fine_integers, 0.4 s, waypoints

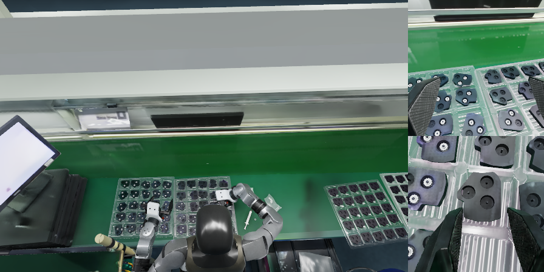R 244 -41 15, -10 64 -76, 99 15 0, 39. L 234 219 147, 93 -24 -27, -23 -97 5, 82. Camera -128 38 1177, 56 -1 -83, -3 -100 -1
24383,-4133,1509,-16520,-19278,-6026,3893,23393,21876,14740,23601,-2355,17739,8220

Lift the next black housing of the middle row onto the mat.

24264,-4161,1322,-16552,-19301,-5940,2520,23392,21879,14735,23606,-2356,17735,8220
